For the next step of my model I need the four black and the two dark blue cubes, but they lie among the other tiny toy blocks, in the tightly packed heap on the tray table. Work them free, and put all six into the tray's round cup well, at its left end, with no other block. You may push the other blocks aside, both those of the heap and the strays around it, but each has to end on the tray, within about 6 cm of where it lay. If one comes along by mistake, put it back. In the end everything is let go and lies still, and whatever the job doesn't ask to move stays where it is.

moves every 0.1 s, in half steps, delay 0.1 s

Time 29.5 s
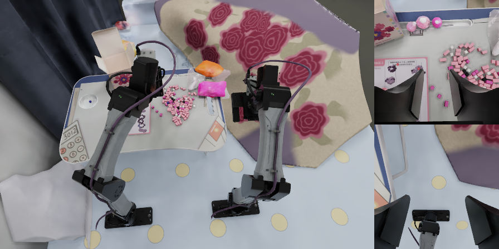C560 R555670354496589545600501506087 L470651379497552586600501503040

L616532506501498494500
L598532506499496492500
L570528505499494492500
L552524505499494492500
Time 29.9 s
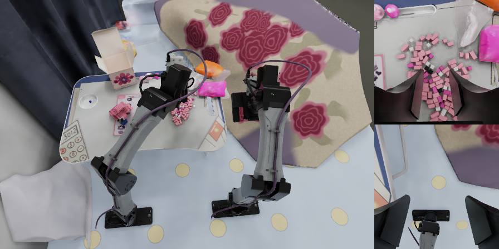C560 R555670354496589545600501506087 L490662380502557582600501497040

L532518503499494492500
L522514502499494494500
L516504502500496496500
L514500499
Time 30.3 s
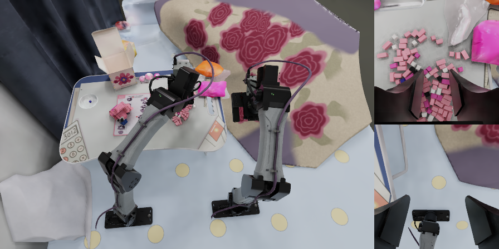C560 R555670354496589545600501506087 L495667380502559580600499498040

L512496499
L510492497
L510492497
L510492497
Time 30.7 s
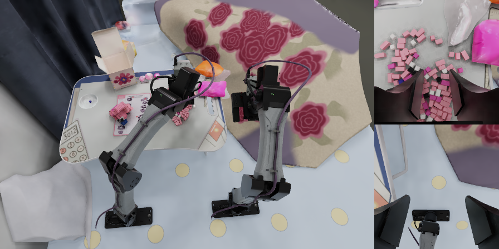C560 R555670354496589545600501506087 L495668380502560580600499498040

L508492499
L504492500
L498492504
L496490504
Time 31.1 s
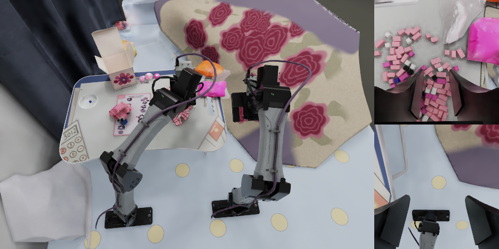C560 R555670354496589545600501506087 L497668380503560580600498498040

L496492504
L498494502
hold
hold
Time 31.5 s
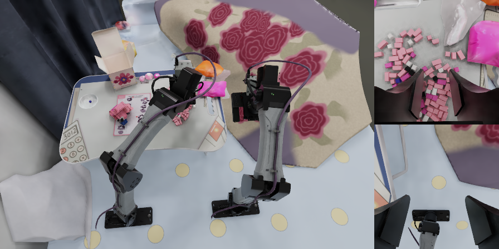C560 R555670354496589545600501506087 L496667380502559581600498499040

hold
hold
L502500498500500500468
L502502496500500500468
L502506496498500500482
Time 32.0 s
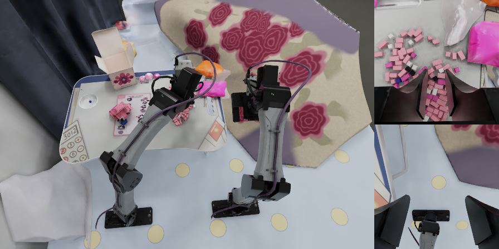C560 R555670354496589545600501506087 L496666380502559581600498499017

L502510496
L498518498496500504500
L498524498494500503500
L496532496491500505500
L497540494491500507500
L495544493489500509500
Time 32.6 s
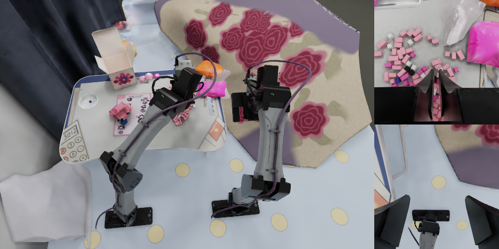C560 R555670354496589545600501506087 L496667380502559581600498499007

L495544493489500509500
L497532494493500505500
L497528494493500505500
L496522496496500504500
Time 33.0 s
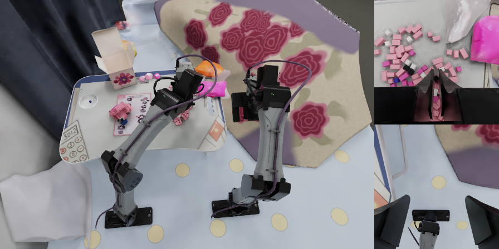C560 R555670354496589545600501506087 L496670380500561580600500500007

L498516496
L498516496
L496516496
L498516496
L498516496
L496516496496500504533
L496516496496502504533
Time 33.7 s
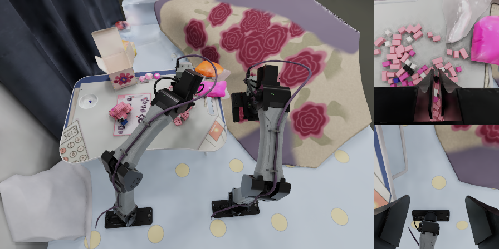C560 R555670354496589545600501506087 L496670380500560580600500500014

L498516496496502502520
L501516494
L499516494
L499516494494502501500
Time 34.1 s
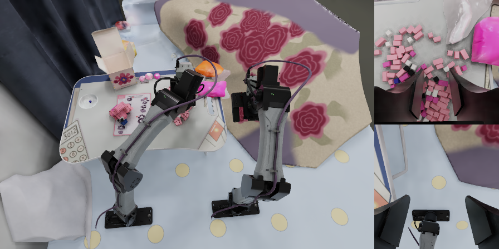C560 R555670354496589545600501506087 L496670380500560580600500500040

L500502496496502500500
L502488498500502498500
L502480498502502496500
L502472500504502496500
L502474500
L502474500
L504474500503502494500
L504474500505502494500
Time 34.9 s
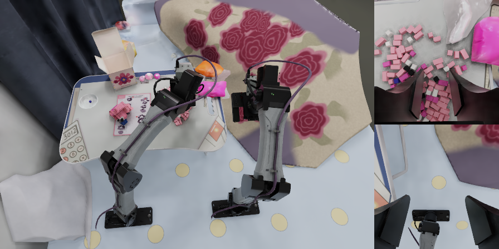C560 R555670354496589545600501506087 L496670380500560580600500500040

L504474500505502494500
L504476504505500494500
L503476506507500495500
L503482506504500496500
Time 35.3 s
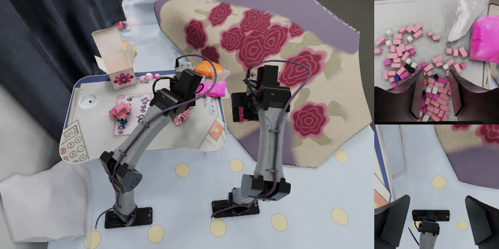C560 R555670354496589545600501506087 L496668379502560580600498499040

L502496504
L502498504
hold
hold
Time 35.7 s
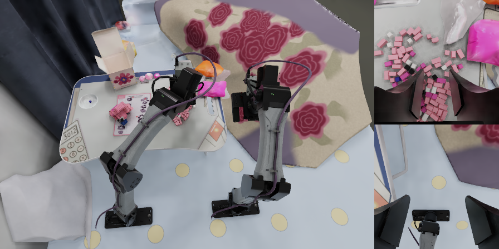C560 R555670354496589545600501506087 L496667379502559581600497499040

L500500502500500500476
L498502498500500500476
L498506498498500502486
L498508498
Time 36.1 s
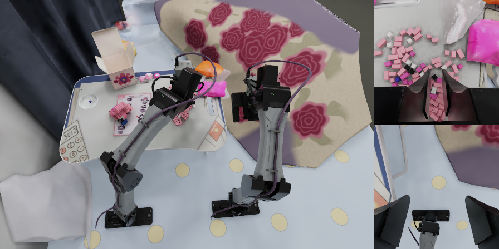C560 R555670354496589545600501506087 L497667379502559581600498499017

L498516498496500504500
L496522496496500504500
L496530496493500505500
L497538494491500507500
L496534496491500507500
L494532495493500507500
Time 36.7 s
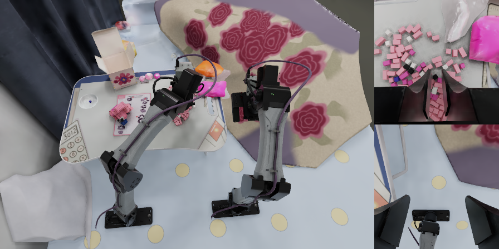C560 R555670354496589545600501506087 L496669379501561579600499499016

L494530495493500505500
L494528495493500505500
L496518496
L498514496496500504500
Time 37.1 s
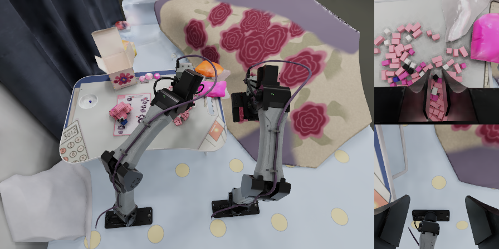C560 R555670354496589545600501506087 L496670379501561579600500499016

L498514496
L496514496
L496514496
L496514496
L496514496496500504524
L496514498496500504524
L496514496496500504514
L496514496
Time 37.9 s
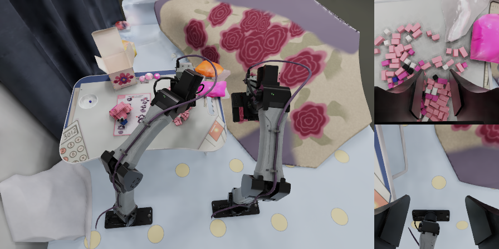C560 R555670354496589545600501506087 L496670379501561579600499499040

L496514496
L496514496
L498500498500500500500
L500488500502500498500
L500480500504500496500
L500472502507500495500
L500472502507500495500
L500472502507500495500
L502472500507500495500
L502472500507500495500
L502474500507500495500
L502476502507500495500
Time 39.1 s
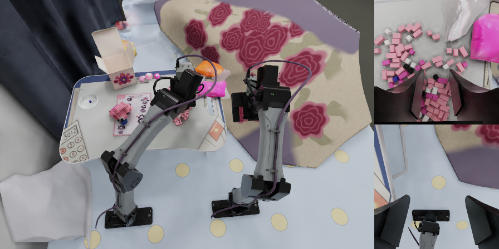C560 R555670354496589545600501506087 L496669379501561579600499499040

L502480502504500496500
L502482502
L502488502
hold
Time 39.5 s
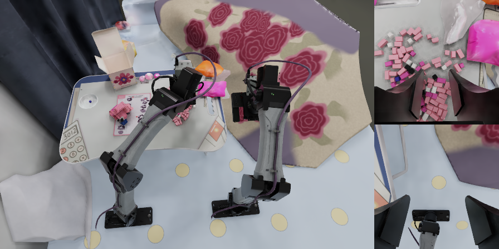C560 R555670354496589545600501506087 L497666379503559581600497499040

L500508500
L500506500
L500506500
L500506500
L500506500
L500506500
L500506500
L500506500
L500506500
L500508496498500500477
L499508494496500502477
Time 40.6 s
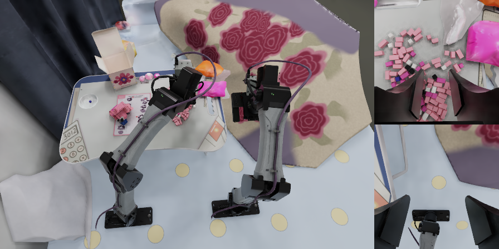C560 R555670354496589545600501506087 L497666379503559581600497499031

L499516494496500504486
L497520494494500503500
L496524496494500503500
L496524496494500503500
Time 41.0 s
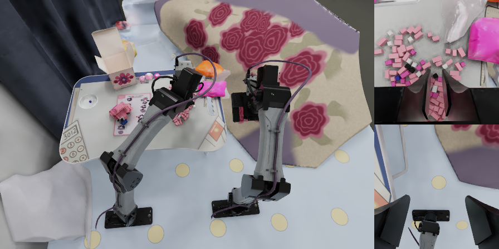C560 R555670354496589545600501506087 L496667379502560580600498499017

L496524498496498504500
L498522498496498504500
L496520498
L496512500
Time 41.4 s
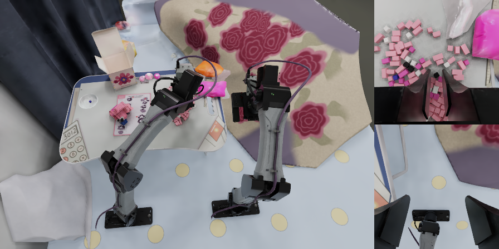C560 R555670354496589545600501506087 L496671378501563578600500499017

L496510500
L498506500
L498506500
L498506498
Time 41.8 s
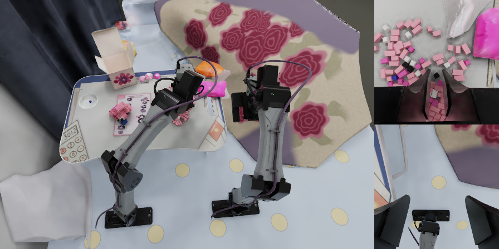C560 R555670354496589545600501506087 L496671378501563578600501499017

L496506498
L496506498
L496504496
L496506498
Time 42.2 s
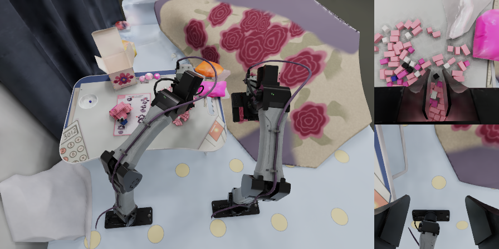C560 R555670354496589545600501506087 L496671379501562578600500499017

L496506498
L496504498
L496504498
L496504498
L496504498498500504490
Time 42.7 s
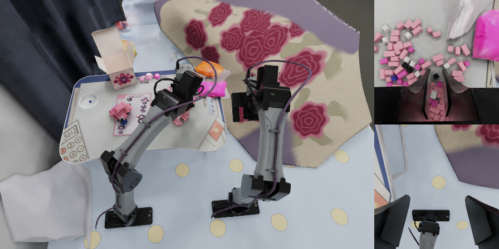C560 R555670354496589545600501506087 L496671379501562578600500499017

L496504498498500504490
L496504498498500504495
L496504498
L498502498
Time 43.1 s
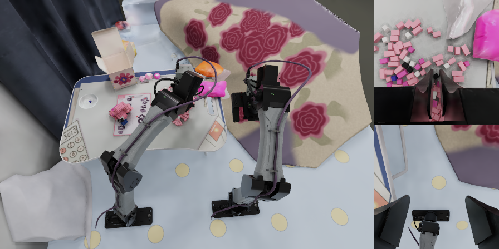C560 R555670354496589545600501506087 L496671379501562578600499500009

hold
L500490500500500500500
L500476502504500496500
L504460504509500493500
L509446511513500489500
L510428515520500486500
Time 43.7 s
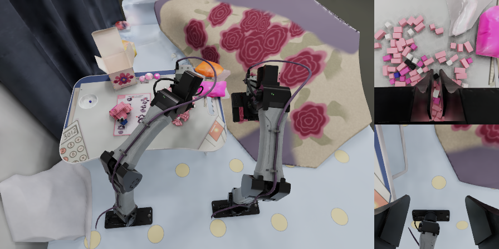C560 R555670354496589545600501506087 L495671377499564577600501500009

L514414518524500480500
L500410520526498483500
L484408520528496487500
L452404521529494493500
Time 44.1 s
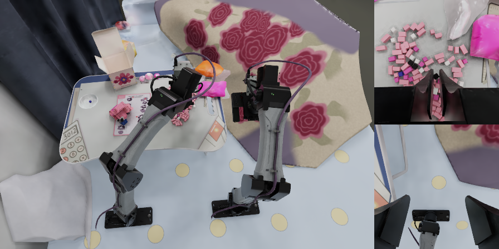C560 R555670354496589545600501506087 L495665378501561579600498500009

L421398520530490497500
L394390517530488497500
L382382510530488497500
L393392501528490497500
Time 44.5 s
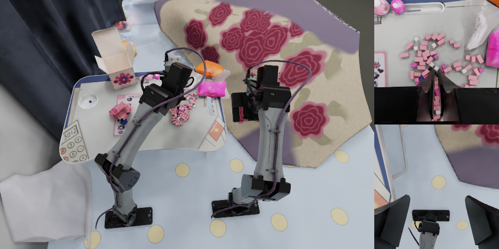C560 R555670354496589545600501506087 L481659381494557582600502506005

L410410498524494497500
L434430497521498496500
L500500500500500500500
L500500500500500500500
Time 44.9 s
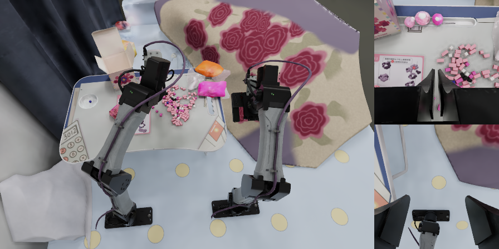C560 R555670354496589545600501506087 L469655381487555583599504513005

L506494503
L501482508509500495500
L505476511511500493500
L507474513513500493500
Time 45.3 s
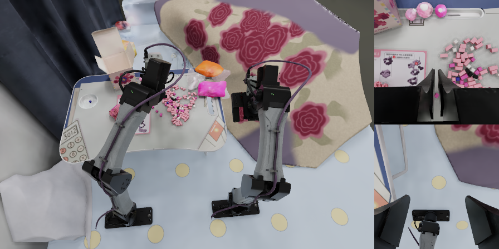C560 R555670354496589545600501506087 L468658379486559580599508512005

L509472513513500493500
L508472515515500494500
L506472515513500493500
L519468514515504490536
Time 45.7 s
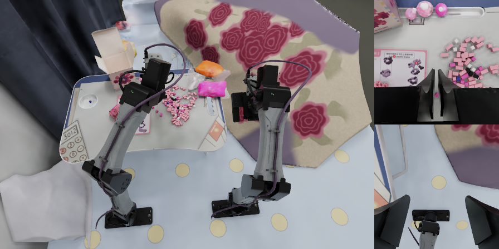C560 R555670354496589545600501506087 L468658379486559580599508512005

L529466513513508487536
L551466511512518483521
L569466509510526479500
L588478509508536483500
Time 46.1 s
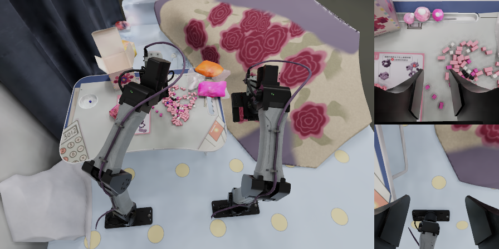C560 R555670354496589545600501506087 L471655380491556582600503509040

L593490510503540486500
L583498511503538492500
L571504512501532494500
L557504510501528494500
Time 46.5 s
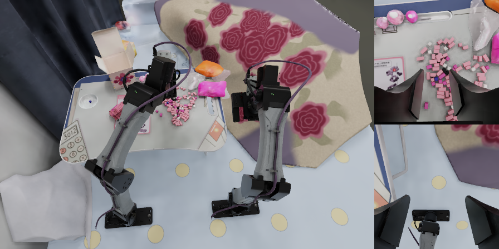C560 R555670354496589545600501506087 L481656381505558582600499495040

L549504509501524494500
L544504507501520494500
L538502506500518496500
L534508506500516496500
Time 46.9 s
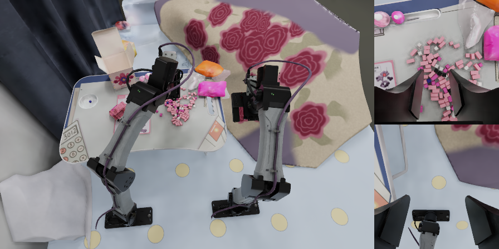C560 R555670354496589545600501506087 L484658381510559580599498489040

L531512507498514496500
L529514507498512498500
L527518507496512498500
L525516507498510498500
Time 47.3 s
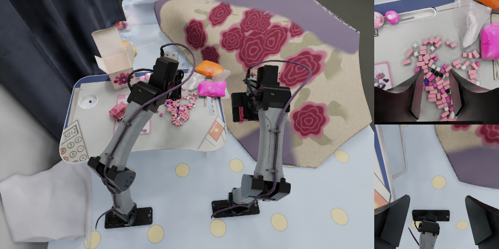C560 R555670354496589545600501506087 L485659381512560579599497487040

L524512505498510498500
L522508504500510498500
L520504504500510498500
L520504504500508498500
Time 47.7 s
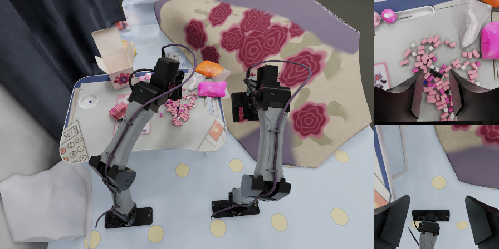C560 R555670354496589545600501506087 L486660382513561579599497486040

L520504504500508498500
L518504504500508498500
L514502503500506498500
L508500501
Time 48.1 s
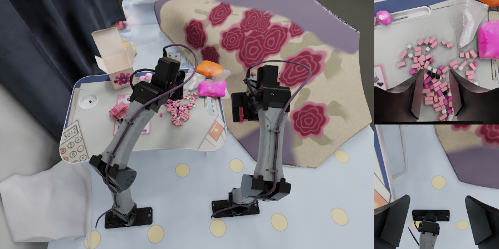C560 R555670354496589545600501506087 L488661382515561578599496484040

hold
hold
hold
hold
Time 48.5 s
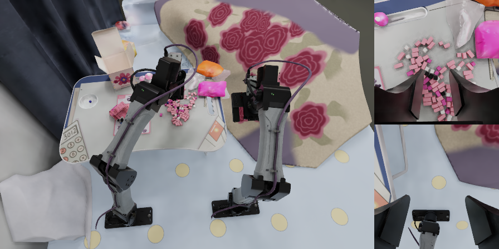C560 R555670354496589545600501506087 L488661382517560578598496482040

hold
L501514492496500504478
L501526486491500505478
L500532480489500507487
L498530484489498507500
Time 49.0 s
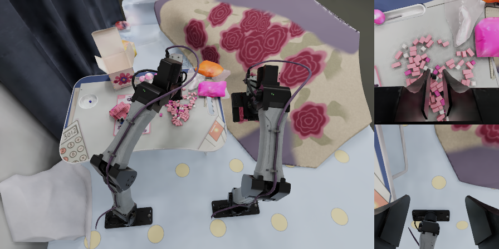C560 R555670354496589545600501506087 L490664381517563576598497481019

L492524485489498507500
L489516489491496505500
L487522491491496505500
L485526490491496507500
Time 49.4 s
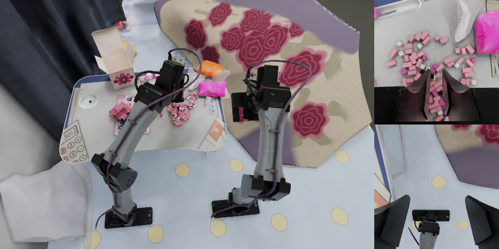C560 R555670354496589545600501506087 L490665381517564575598497481019

L483528490489496507500
L485522490491496505500
L485520490491496505500
L485518490491496505500
